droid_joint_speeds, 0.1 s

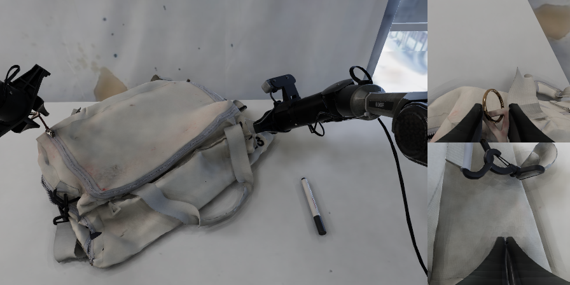R joints 5 141 -106 63 38 -77, 583 -136 54, 51 58 -63, 65 -74 -16, 0. L joints 2 100 -69 -8 23 -48, 468 320 163, 66 3 -75, 64 -55 54, 21. Camera -5 -26 484, 77 0 -64, 0 -100 -1

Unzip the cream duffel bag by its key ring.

[0.00, 0.00, 0.00, 0.00, 0.00, 0.00, 1.00, 0.00, 0.01, 0.00, -0.01, -0.01, 0.02, 1.00]
